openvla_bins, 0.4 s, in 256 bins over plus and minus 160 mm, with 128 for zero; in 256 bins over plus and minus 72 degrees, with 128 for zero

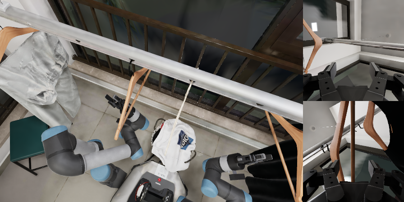R 476 235 814, 62 -37 -69, 78 21 59, 54. L -204 -19 988, -55 -55 -63, 74 3 -67, 60. Camera 1942, 0 -42 -91

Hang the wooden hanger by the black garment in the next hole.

145 118 108 128 128 128 92 128 128 128 128 128 128 180
